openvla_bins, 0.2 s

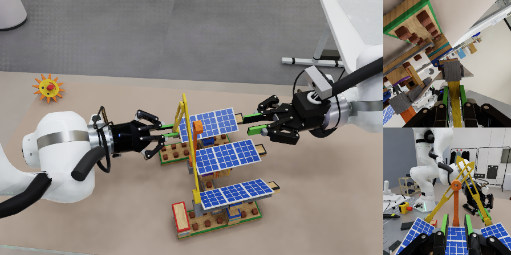R 137 -6 661, -97 17 -15, -23 -77 60, 30. L -55 9 776, 90 -14 42, -24 -95 19, 19. Camera 738, 0 -64 -77

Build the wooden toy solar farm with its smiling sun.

128 128 128 128 128 128 89 129 131 125 143 124 129 1
